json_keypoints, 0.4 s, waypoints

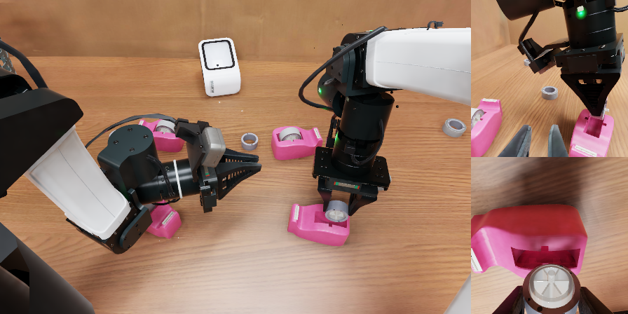R 252 -187 79, -27 3 -96, -22 -97 3, 34. L 299 -49 127, 26 -96 -2, -96 -26 2, 13. Camera -22 -31 545, 63 1 -78, 2 -100 0
{"right": {"points": [284.0, -190.5, 194.9, 257.8, -160.6, 78.4, 245.7, -213.5, 80.2]}, "left": {"points": [267.3, 66.6, 128.7, 282.8, -53.6, 127.1, 315.0, -44.8, 126.4]}}

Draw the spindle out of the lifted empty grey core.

{"right": {"points": [289.6, -201.9, 251.5, 289.1, -167.1, 134.1, 253.9, -201.3, 134.3]}, "left": {"points": [232.9, 1.9, 129.2, 248.2, -118.2, 127.2, 279.3, -109.9, 126.7]}}
